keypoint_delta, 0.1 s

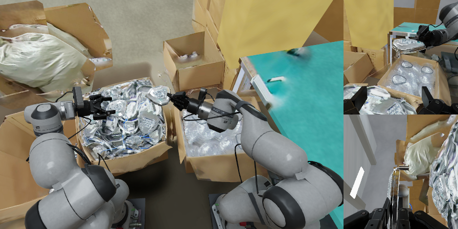R -34 738 588, -90 -3 45, -5 100 -4, 15. L -311 735 537, 88 31 35, 39 -6 -92, 88. Camera 1551, -2 84 54, 100 3 0

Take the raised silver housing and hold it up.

R500486507503504505503474507 L548515510505470512507462503
